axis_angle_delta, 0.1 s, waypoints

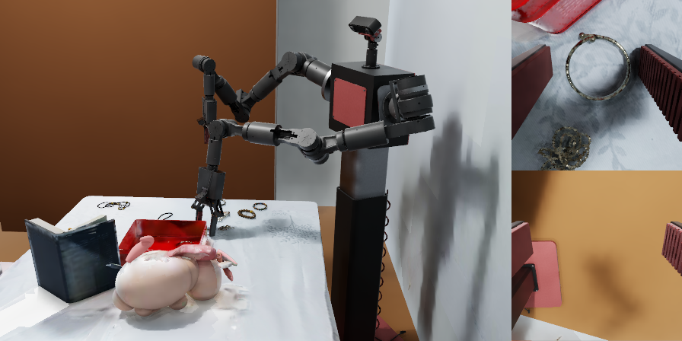R 443 -447 136, 1 -3 -100, -1 -100 3, 86. L 615 100 12, 18 11 -98, 49 -87 -1, 61. Camera 1024 1738 847, -32 -88 -34, -94 34 0

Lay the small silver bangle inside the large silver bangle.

right position: 0.0 0.0 0.0
left rotation: -0.95 0.26 -0.19 0.1; gripper: 6.3
